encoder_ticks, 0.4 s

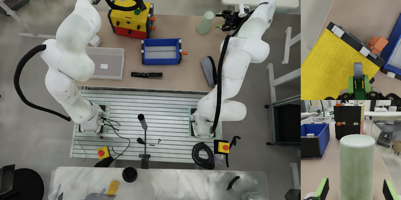R joints -5 51 -32 -81 87 61 -133, 643 -444 111, 3 99 -10, 100 -3 0, 81. L joints -49 13 23 -87 -11 110 36, 579 57 276, 11 -17 -98, -86 -52 -1, 13. Camera -173 -29 1164, 22 1 -98, 4 -100 0
1990,2631,1686,1129,3034,2743,532,81,1491,2194,2308,1058,1924,3297,2463,13

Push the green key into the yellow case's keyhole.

1990,2631,1686,1129,3034,2743,532,81,1532,2231,2321,1074,1898,3311,2493,0
